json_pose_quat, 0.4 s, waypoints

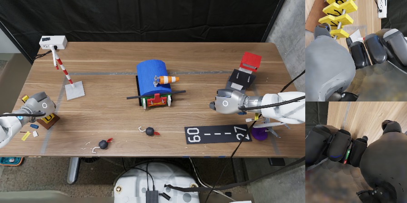R 447 -262 163, 70 -31 -64, -41 -91 0, 41, tips -84 -138 224, -81 -189 225, -38 -138 130, -17 -140 127, 0 -150 119. L 445 496 140, 42 65 -63, 84 -54 0, 44, tips -59 144 220, -60 200 221, -22 148 125, -2 150 121, 15 159 110. Camera 22 35 869, 53 -1 -85, -2 -100 0
{"right": {"position": [0.447, -0.262, 0.163], "rotation": [0.086, 0.887, -0.188, 0.414], "gripper": 0.041, "thumb": [-0.084, -0.138, 0.224], "index": [-0.081, -0.189, 0.225], "middle": [-0.038, -0.138, 0.130], "ring": [-0.017, -0.140, 0.127], "little": [0.000, -0.150, 0.119]}, "left": {"position": [0.445, 0.496, 0.140], "rotation": [0.208, -0.793, -0.431, -0.378], "gripper": 0.044, "thumb": [-0.059, 0.144, 0.220], "index": [-0.060, 0.200, 0.221], "middle": [-0.022, 0.148, 0.125], "ring": [-0.002, 0.150, 0.121], "little": [0.015, 0.159, 0.110]}}

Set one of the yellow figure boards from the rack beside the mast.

{"right": {"position": [0.447, -0.262, 0.164], "rotation": [0.085, 0.887, -0.189, 0.413], "gripper": 0.040}, "left": {"position": [0.448, 0.496, 0.141], "rotation": [0.209, -0.792, -0.428, -0.382], "gripper": 0.000, "thumb": [-0.053, 0.157, 0.217], "index": [-0.055, 0.186, 0.219]}}
